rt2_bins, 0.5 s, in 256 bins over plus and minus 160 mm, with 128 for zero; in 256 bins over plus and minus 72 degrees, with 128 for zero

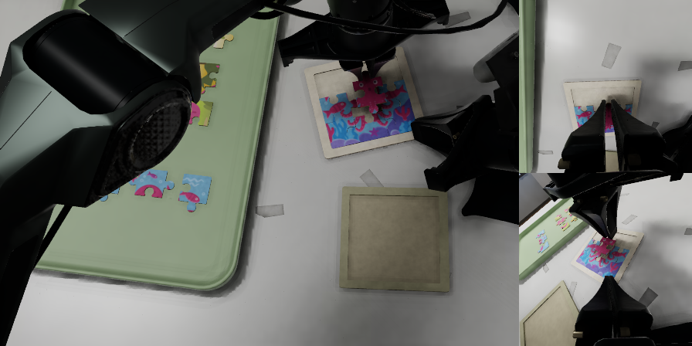R 321 -55 15, 35 75 -56, 70 -61 -37, 0. L 388 6 28, 1 -3 -100, 26 -97 3, 7. Camera 1 0 709, 36 15 -92, 6 -99 -14

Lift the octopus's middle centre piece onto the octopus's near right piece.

0 128 128 128 128 128 128 255 133 110 124 128 128 128 249
